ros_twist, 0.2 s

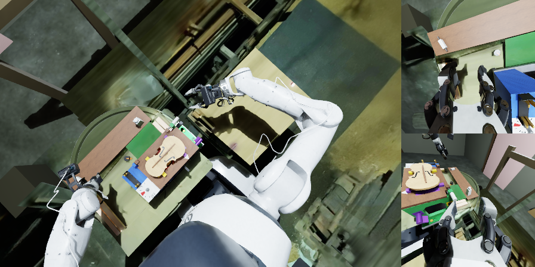R 420 -284 293, 50 85 -18, 86 -47 18, 50. L 507 255 212, 43 0 -90, -22 -97 -11, 44. Camera 231 -151 1132, 7 -8 -99, -73 -68 0

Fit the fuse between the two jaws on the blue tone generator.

right_twist: {linear: {x: 0.000, y: 0.000, z: 0.000}, angular: {x: 0.00, y: 0.00, z: 0.00}}
right_gripper: {position: 0.050}
left_twist: {linear: {x: 0.055, y: 0.107, z: -0.083}, angular: {x: -0.10, y: -0.10, z: 0.44}}
left_gripper: {position: 0.044}
